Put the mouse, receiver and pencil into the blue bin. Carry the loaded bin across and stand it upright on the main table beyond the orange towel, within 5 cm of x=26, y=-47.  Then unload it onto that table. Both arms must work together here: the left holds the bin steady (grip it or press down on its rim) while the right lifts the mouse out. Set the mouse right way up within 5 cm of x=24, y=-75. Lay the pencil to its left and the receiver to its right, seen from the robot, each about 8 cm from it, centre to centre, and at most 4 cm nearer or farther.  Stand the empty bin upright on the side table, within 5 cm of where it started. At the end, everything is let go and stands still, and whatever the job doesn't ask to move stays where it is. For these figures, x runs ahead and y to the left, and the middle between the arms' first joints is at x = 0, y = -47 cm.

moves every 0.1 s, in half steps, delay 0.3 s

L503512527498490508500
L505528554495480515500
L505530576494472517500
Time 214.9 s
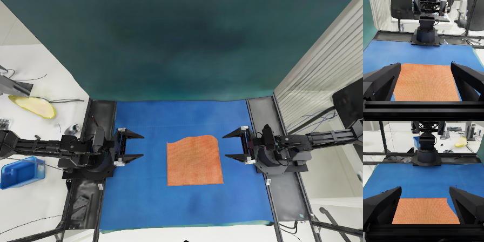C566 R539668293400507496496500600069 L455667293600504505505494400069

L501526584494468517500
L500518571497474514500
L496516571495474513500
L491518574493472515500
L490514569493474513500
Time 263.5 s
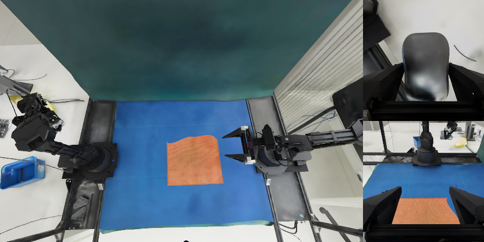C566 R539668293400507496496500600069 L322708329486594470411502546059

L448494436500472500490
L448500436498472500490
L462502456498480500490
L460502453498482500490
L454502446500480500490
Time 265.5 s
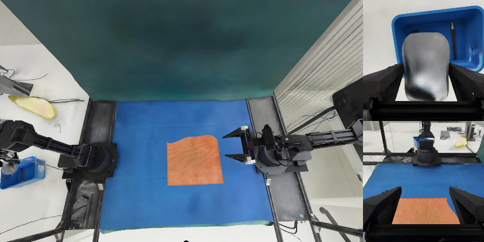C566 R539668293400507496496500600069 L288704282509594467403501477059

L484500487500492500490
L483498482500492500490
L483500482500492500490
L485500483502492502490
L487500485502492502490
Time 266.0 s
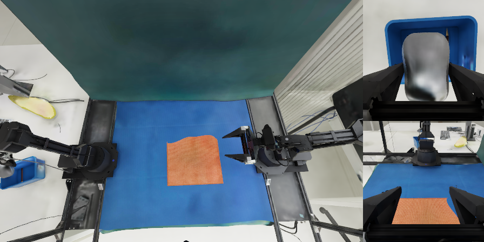C566 R539668293400507496496500600069 L284704277511594468404502471059

L489500492
L491500494
L493498496
L495500497
L494498499
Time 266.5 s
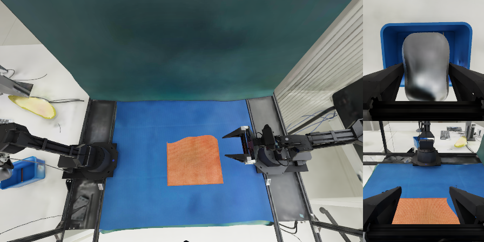C566 R539668293400507496496500600069 L283704275512594468405502468059

L495500497
L495498497
L495498497
L495498497
L495498497
L495500497
L494500499
L496500499
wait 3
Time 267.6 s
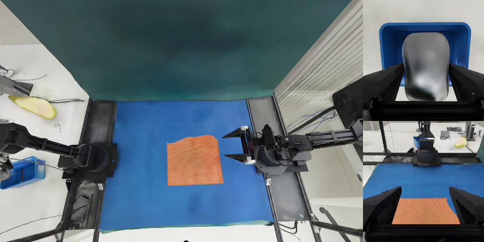C566 R539668293400507496496500600069 L282704275512594469406501467059

L501530496
L506560493
L509566494
L511572496502500498490
L511578496
L511580494
L511580496
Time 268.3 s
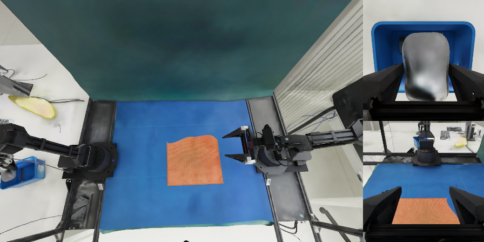C566 R539668293400507496496500600069 L282712274511594469406500466059

L511584498
L509574498
L510566500
L510546500
L508530500
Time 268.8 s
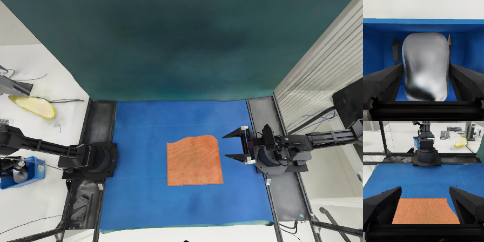C566 R539668293400507496496500600069 L282728274511595470406500466059

L509522498
L510520500
L510516500
L510512500
L510506500500500498514
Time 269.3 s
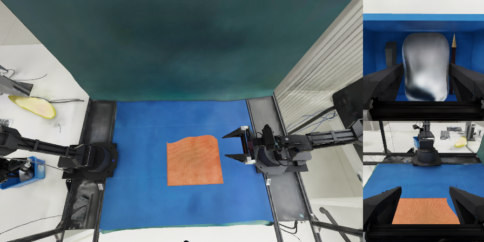C566 R539668293400507496496500600069 L282736273511595470406500466059

L510506500500502498508
L510506500500500498505
L510504500
L510504500
L510504500
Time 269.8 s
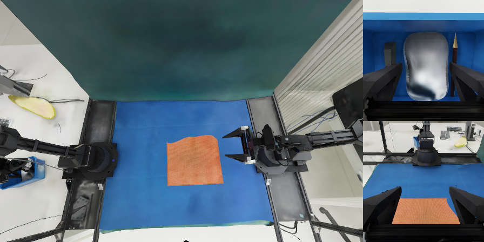C566 R539668293400507496496500600069 L282737274511595470406500466065

L510478500
L510454500
L508416502
L500388502
L488374500498504500500
L479374502495508495500
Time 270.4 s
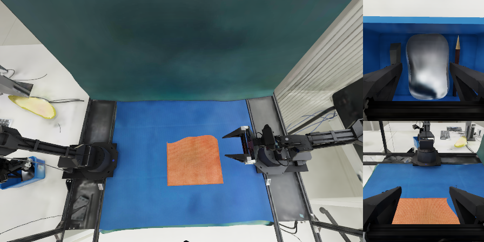C566 R539668293400507496496500600069 L284735273513594470406502465065

L456404505491512486483
L439434508488518479483
L453470513489516482490
L456490514489516483490
L455498509489516483491
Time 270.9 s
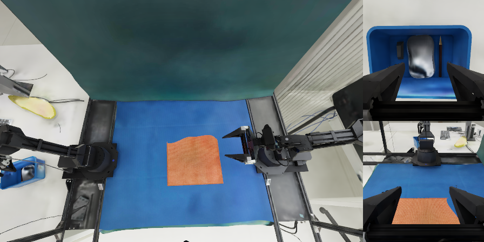C566 R539668293400507496496500600069 L278711272518592466405506468054

L459500510491514486495
L465498509492512488493
L470496508492512490493
L474496509493510493500
L478496508493508494500
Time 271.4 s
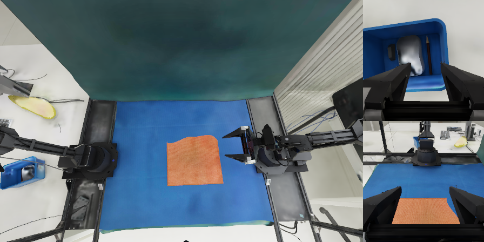C566 R539668293400507496496500600069 L269710273525587459404516476041

L486494509495508495500
L486494507497508495500
L484492507497508495500
L482494509495508497500
L485494511495508497500
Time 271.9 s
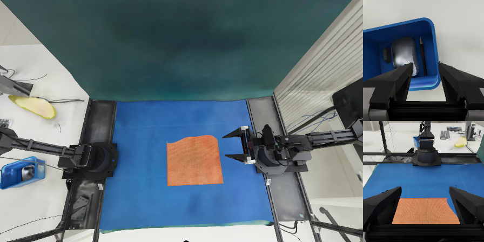C566 R539668293400507496496500600069 L264710273529584453404521480034

L492492511496506497500
L494492507
L496490507
L499492506
L499492506
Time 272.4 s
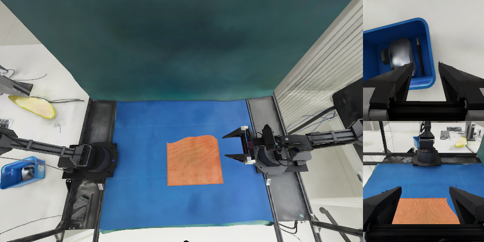C566 R539668293400507496496500600069 L261711274530582451405524482034

L499494506
L498492508
L499492506
L499490506
L499492506
L499492506
L499492506
L499494506
L498494508
L498494508
L498494508
L499494506
L499494506
L499494504
L500494502
L500494502
L500494500
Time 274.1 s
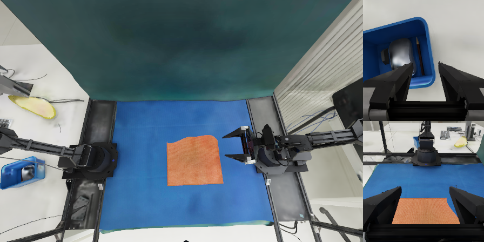C566 R539668293400507496496500600069 L261710274530581450405524483034

L500494500
L502494500
L502494500
L503526496500502502494
L505554495500502502494
L505546495
L506552493
L508566491
L508574491
